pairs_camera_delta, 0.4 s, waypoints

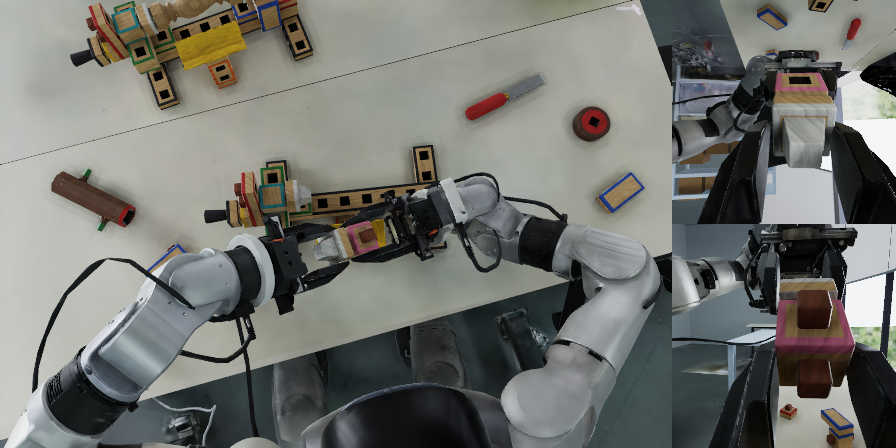R 21 20 616, -86 25 -45, -34 -93 14, 31. L -5 26 587, 74 -18 65, -35 -93 13, 31. Camera 834, 0 -17 -99

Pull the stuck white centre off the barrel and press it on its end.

R: position x=+0 y=+0 z=+0 rotation rx=+0.4 ry=+0.7 rz=-0.3 grip=-31 | L: position x=+8 y=+0 z=+8 rotation rx=-0.1 ry=+0.0 rz=-0.2 grip=-31
